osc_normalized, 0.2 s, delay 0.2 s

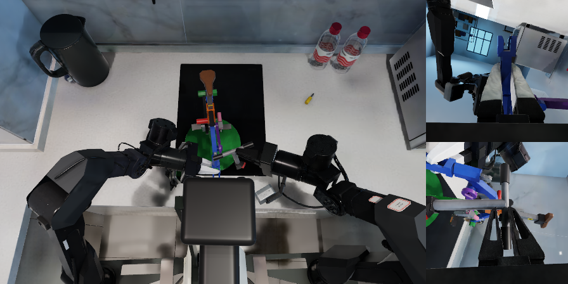R 275 -92 268, 40 90 -20, 7 19 98, 8. L 259 -23 159, -16 -93 -32, 96 -7 -28, 6. Camera 74 -20 929, 32 0 -95, -4 -100 -1

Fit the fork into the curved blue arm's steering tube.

[-0.002, -0.001, 0.005, -0.006, -0.006, 0.000, 1.00, -0.005, 0.003, -0.005, 0.006, 0.004, -0.002, 1.00]
